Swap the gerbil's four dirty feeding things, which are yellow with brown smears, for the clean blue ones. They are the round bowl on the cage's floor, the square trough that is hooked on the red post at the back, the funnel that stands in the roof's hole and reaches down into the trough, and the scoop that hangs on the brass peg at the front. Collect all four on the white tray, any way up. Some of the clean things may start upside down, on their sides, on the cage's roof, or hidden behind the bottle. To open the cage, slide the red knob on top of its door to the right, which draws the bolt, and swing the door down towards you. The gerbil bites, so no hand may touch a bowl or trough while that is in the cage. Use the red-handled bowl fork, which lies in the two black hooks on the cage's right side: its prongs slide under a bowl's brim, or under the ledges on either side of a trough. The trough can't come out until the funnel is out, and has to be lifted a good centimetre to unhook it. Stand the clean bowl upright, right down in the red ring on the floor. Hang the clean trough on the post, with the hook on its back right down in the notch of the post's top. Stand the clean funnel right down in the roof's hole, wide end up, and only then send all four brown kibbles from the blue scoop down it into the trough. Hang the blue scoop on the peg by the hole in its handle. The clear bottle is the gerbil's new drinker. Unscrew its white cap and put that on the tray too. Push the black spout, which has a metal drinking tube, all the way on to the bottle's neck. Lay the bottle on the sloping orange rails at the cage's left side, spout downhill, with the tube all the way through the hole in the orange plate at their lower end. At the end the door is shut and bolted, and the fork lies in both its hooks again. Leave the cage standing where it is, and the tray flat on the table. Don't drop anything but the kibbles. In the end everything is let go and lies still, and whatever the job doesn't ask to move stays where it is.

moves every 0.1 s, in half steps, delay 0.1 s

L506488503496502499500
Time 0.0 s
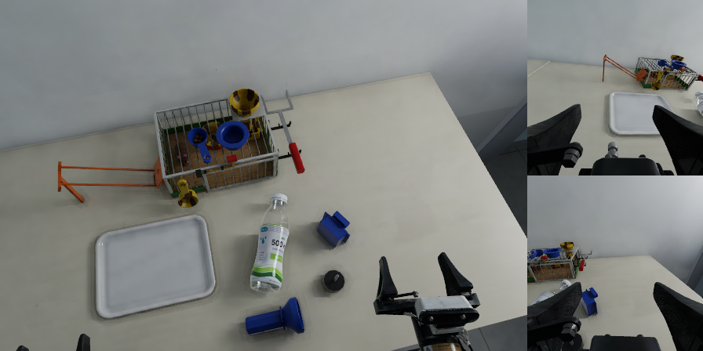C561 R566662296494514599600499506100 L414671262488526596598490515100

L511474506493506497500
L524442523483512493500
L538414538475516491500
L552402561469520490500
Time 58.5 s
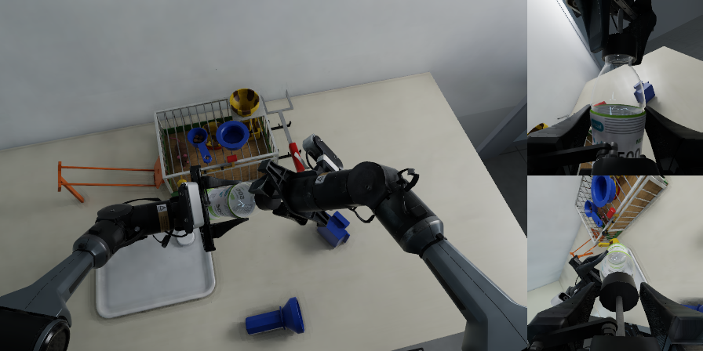C561 R503654320434571524564570468062 L490670328593521530518545412069

R541456487 L497502504
R543452486
R550448485
R543458488
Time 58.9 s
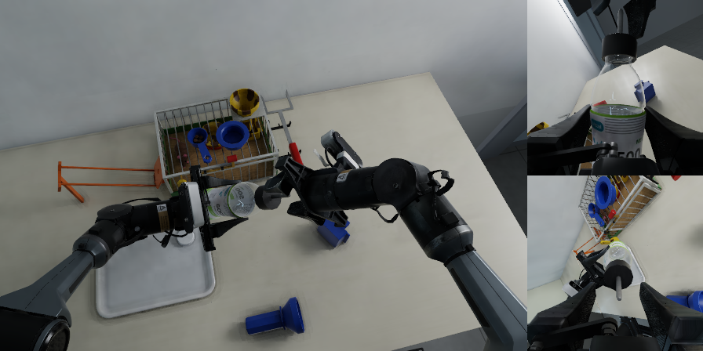C561 R510646318434571524564571469062 L490670328593521530518545413069

R532466490 L501496504504496503490
R526474493 L504488509505492505490
R519482497 L508474522511482508490
R512488502 L511462529516474511490
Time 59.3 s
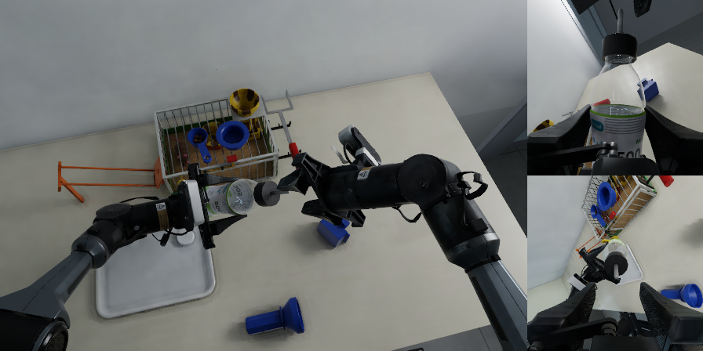C561 R514642316433571524564571469062 L489669330591523534520547414069

R506494503 L508458534520468514490
R505494505 L499460536519466516490
R505496505 L482468539517462518490
R505496505 L472474539515462519490
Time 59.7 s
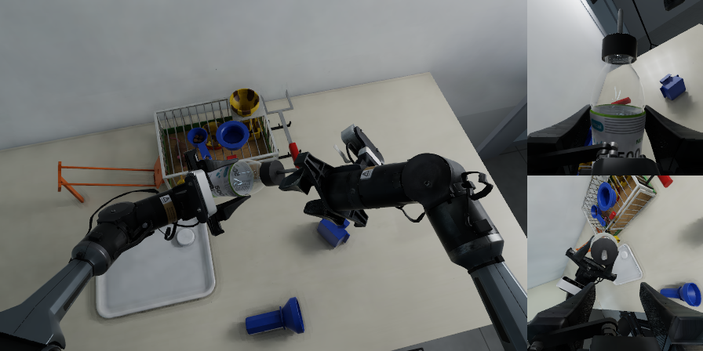C561 R514641316433571524564571469062 L489660337582524552531559425069

R504496503 L460478537512462523490
R504496503 L454482536512462523490
L444486536510462524490
L438488535507462526490
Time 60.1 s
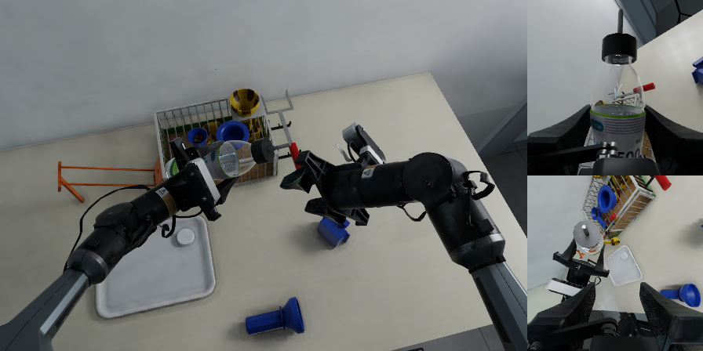C561 R515640316434571525564570469062 L482656344564528571538569438069

L429492531505462529490
L425490530503462529490
L421490528501464529490
L420492525499466528490
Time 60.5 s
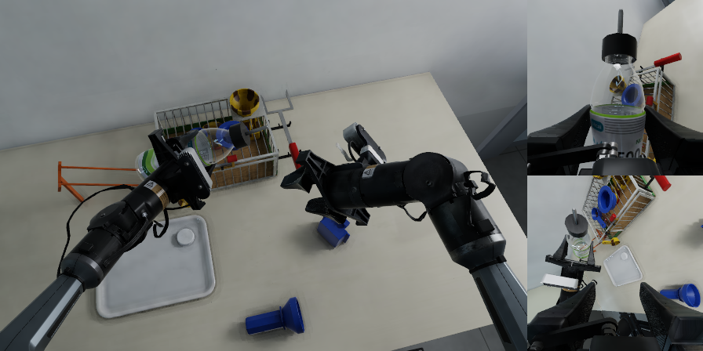C561 R515640316434571525564570469062 L469654350542535584539576449069

L442496515498478522490
L440498513496480522490
L430500513494476523490
L437500512494480521490
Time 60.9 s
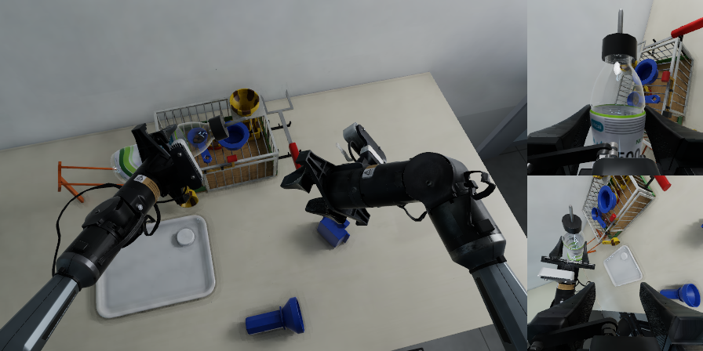C561 R515640316434571525564570469062 L458655352524541588536580452069

L431504509490480522490
L425508508485480524490
L433510508486484520490
L429518507482484521490
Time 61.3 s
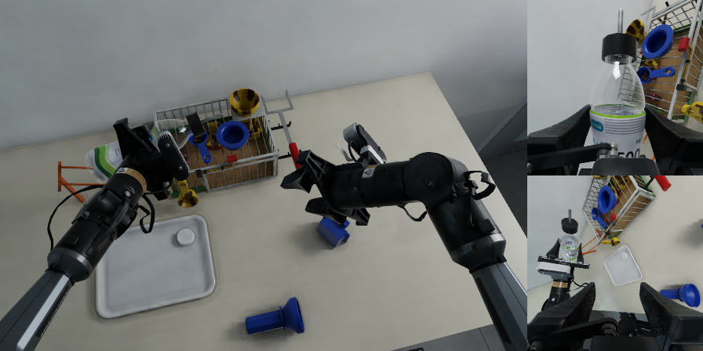C561 R515640316434571525564570469062 L446654353508549587532581452069

L426526506478484520490
L434530506478486518490
L430538503474490519490
L426544504470492521490
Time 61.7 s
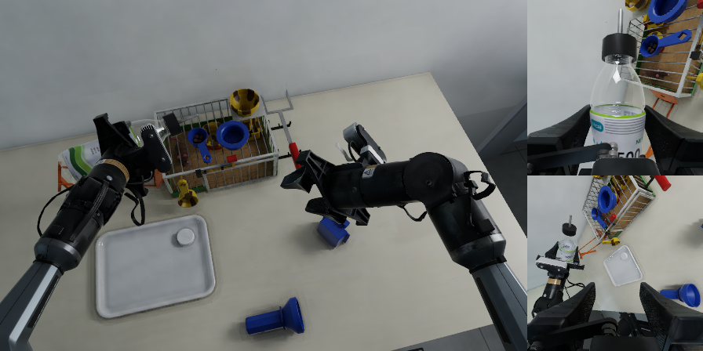C561 R515640316434571525564570469062 L434656354495558582529579446069

L436540504472494517490
L435546502468498516490
L432550503466502516490
L444544504471504515490
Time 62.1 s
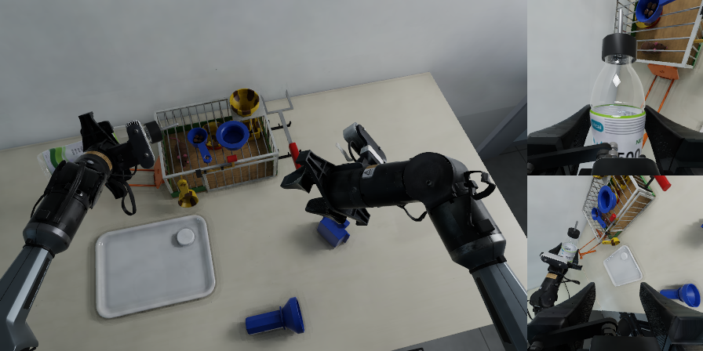C561 R515640316434571525564570469062 L423661354487569571525572435069

L443550501469510514490
L439556501466514516490
L451548501473514513490
L447552498471516515490
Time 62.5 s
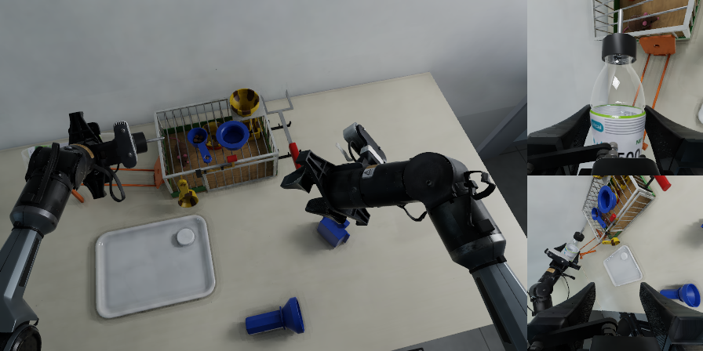C561 R515640316434571525564570469062 L413667354485579560517562423069

L450552496473516515490
L454548495475518516490
L462548495477516512490
L472546495482514511490
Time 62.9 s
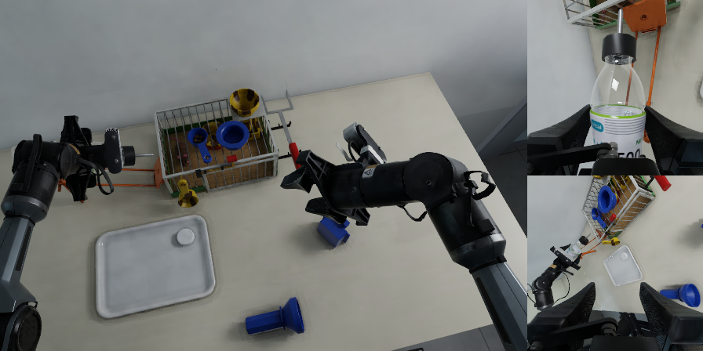C561 R515640316434571525564570469062 L405673354485585550506551414069

L480542496484512509490
L486536497486508508490
L496532499491506506490
L502528500493504505490
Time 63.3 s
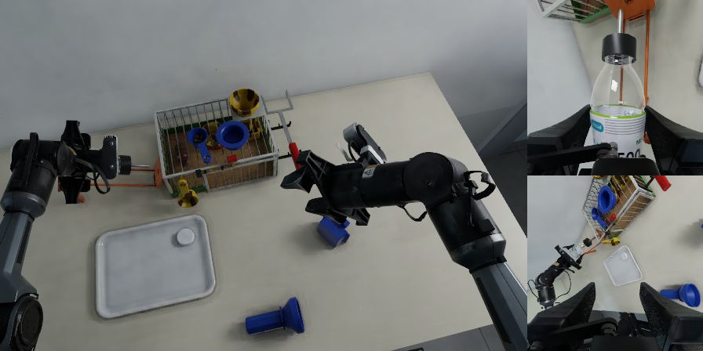C561 R515640316434571525564570469062 L402678353484588545500545411069

L508526502
L509526504
L509526504
L511526504
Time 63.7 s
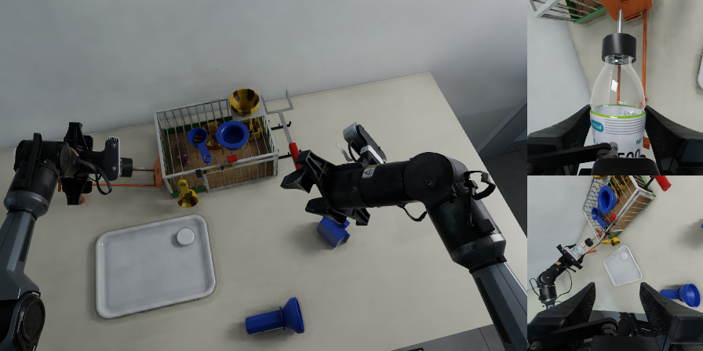C561 R515640316434571525564570469062 L402680353485589543500544410069

L507522503
L504518503
L502518500
L500518500
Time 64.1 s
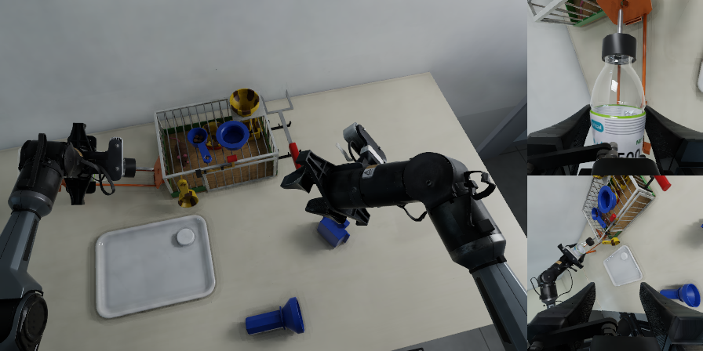C561 R515640316434571525564570469062 L404681353485589543500544410069

L500518500
L500516500
L500514500
L502510500
L500506500
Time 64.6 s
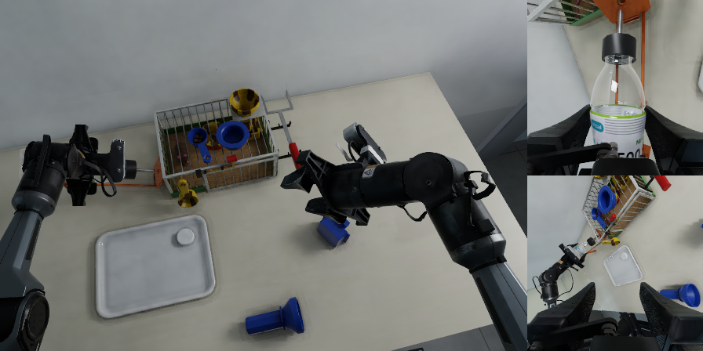C561 R515640316434571525564570469062 L404683353484589543499543410069

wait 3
L502500500
L504500501500500498490
L506500501
L508502502
L506502501
L506502501
